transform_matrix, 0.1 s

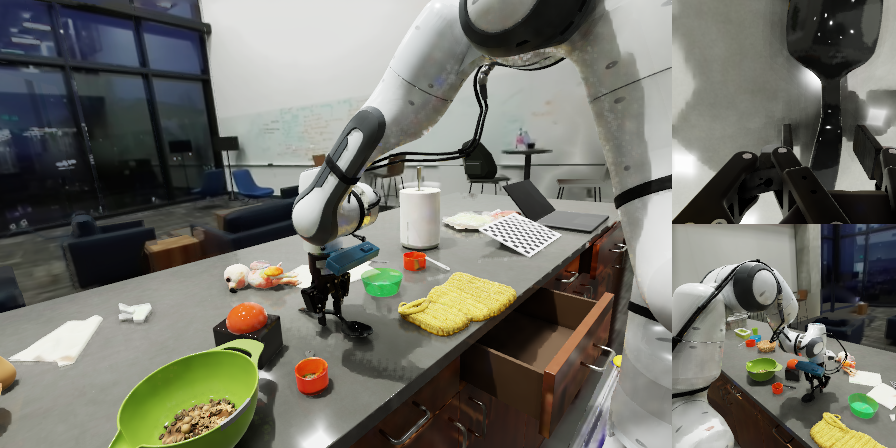R 562 52 19, 0 0 -100, -9 100 0, 48. Camera 15 488 410, 73 -64 -23, -67 -74 -7
matrix: -0.996 -0.086 0.000 0.562 -0.086 0.996 -0.004 0.052 0.001 -0.004 -1.000 0.019; gripper: 0.048

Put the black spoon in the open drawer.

matrix: -0.996 -0.085 0.000 0.565 -0.085 0.996 -0.001 0.054 0.000 -0.001 -1.000 0.020; gripper: 0.047
